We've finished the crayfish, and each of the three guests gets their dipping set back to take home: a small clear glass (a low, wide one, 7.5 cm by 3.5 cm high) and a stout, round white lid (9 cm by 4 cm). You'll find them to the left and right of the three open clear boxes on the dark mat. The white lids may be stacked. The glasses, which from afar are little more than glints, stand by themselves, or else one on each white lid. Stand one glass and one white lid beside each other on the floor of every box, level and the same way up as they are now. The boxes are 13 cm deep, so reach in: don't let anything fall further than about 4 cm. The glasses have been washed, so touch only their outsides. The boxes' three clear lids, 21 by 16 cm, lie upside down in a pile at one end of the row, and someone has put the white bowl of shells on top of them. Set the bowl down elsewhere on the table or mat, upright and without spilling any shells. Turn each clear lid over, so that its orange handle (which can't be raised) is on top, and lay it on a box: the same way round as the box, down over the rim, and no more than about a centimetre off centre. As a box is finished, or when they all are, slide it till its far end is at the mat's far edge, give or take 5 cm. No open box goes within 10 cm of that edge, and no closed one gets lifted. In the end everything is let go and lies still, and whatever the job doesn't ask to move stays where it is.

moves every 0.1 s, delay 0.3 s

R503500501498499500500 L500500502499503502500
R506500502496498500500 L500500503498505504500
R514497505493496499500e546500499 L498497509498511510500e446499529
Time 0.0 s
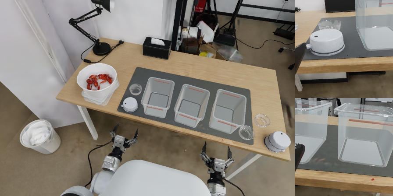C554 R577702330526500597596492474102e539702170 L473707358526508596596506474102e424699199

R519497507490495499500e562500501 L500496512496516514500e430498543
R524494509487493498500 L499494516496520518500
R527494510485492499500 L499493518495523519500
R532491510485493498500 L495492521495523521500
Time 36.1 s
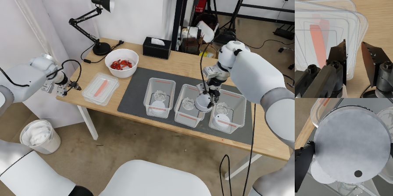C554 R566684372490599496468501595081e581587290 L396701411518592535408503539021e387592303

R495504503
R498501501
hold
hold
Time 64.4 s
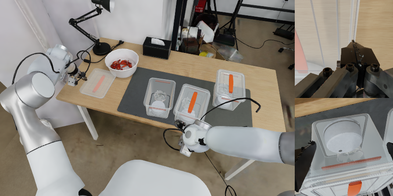C554 R548703352511583555410485540080e590577274 L401708434516592536406503533002e407602326

R498500500
R499501499
hold
hold
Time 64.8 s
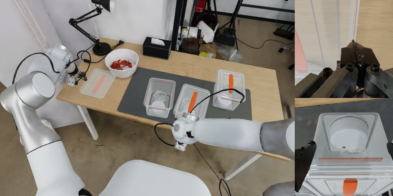C554 R548702354521583551408499539080e582576280 L401708434516592536406503533002e407602326

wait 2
R500500503 L506498498501498497499
R501500505 L512496496502497494499
R504500511 L526492489503494486499
R506501515e513512504 L538488485504491480499
R508500518e515515505 L550484480505489474499
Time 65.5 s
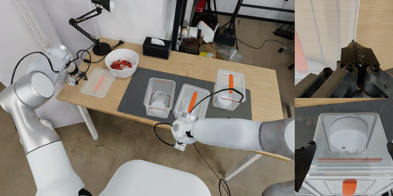C554 R548702354521583551408499539080e582576280 L402707434517591538405505531002e406601324

R507501517 L559482477506488471499
R508499522 L562481474505488470499
R509499526500499500500 L564481473503489470499
R513500533e509514507 L563481474500490470499
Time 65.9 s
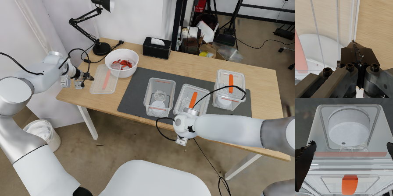C554 R550703360521583551408499539080e586580282 L417701429537579549407533518002e394598314

R515499538501498500500e510517509 L563481474497491470499
R515499542501498501500 L562480474495492470499
R516499544501498501500 L561480474494492469499e479528486
R518499545500498500500 L560481475492491469499e483529490
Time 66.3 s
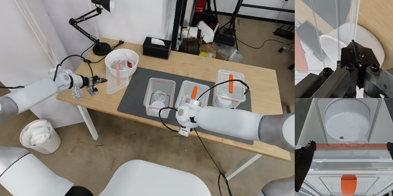C554 R554703370520584551407500537080e587584284 L441693421557556560428569503002e380602301

R518499544500498499500 L561482474491491469499
R517498544e502521513 L562481473488490471499
R517499541501499500500e504523513 L561483472485490471499
R512499533 L563481471483489471499e504512513
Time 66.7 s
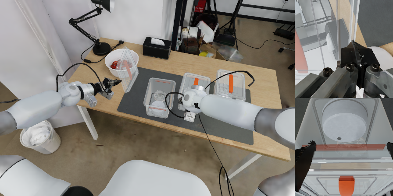C554 R559703387517584551405499533080e588590289 L464684412567533566467593487002e373611297

R510498525 L562483471481489472499e509511519
R502498509 L558482472484491474499
R499498497e509504497 L552485475486492478499
R493497479e515498489 L536492481490495485499
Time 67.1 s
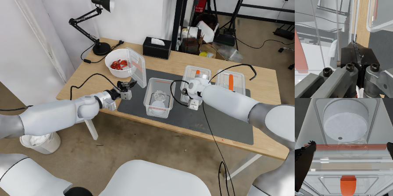C554 R565703402516584552405499531080e588596293 L486675404564520574513592463002e374615301

R488496465 L525494486494498491499
R482490460499501507500 L510498494497499496499
R480484461498503512500 L506498496e499506501
R480476473498508521461 L502499498e497506499
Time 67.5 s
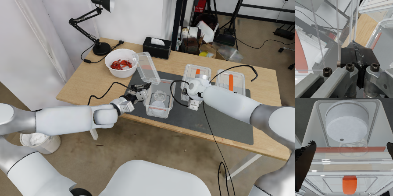C554 R564702398517583553405499532080e591597291 L503670397561516578542576451002e380616309

R477472483497511528461
R480468492497513531471
R480468494497514533490
R481468496497515534500
